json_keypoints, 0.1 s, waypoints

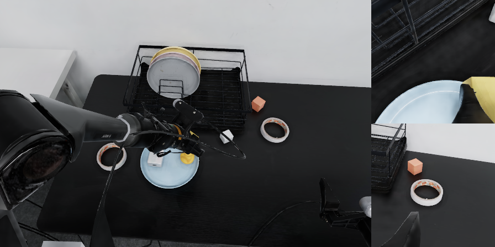R 172 -298 233, 95 -1 -30, 3 -99 14, 100. L 344 25 94, 43 -35 -83, -64 -77 0, 30. Camera 12 26 671, 56 2 -83, 4 -100 0
{"right": {"points": [57.7, -296.3, 269.0, 170.2, -238.5, 224.4, 174.1, -356.8, 241.3]}, "left": {"points": [292.9, 67.8, 194.2, 328.0, 6.0, 94.3, 360.0, 44.9, 94.2]}}

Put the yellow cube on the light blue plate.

{"right": {"points": [57.8, -296.3, 269.1, 170.2, -238.6, 224.4, 174.1, -356.9, 241.4]}, "left": {"points": [293.4, 104.8, 188.5, 342.1, 56.7, 89.5, 354.0, 72.8, 89.5]}}
